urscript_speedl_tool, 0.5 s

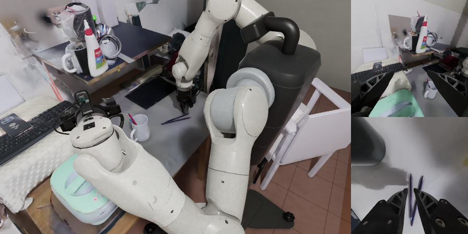R 27 716 814, 0 100 0, 48 1 -88, 17. L -259 374 450, -42 28 86, 89 -2 45, 82. Camera 752, -1 68 73, 100 2 0

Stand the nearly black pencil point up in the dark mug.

speedl(in_tool([0.000, 0.001, 0.026, 0.00, 0.00, 0.01]), a=5) # right
rq_move(211) # right
speedl(in_tool([0.000, 0.000, 0.000, 0.00, 0.00, 0.00]), a=5) # left
rq_move(0) # left
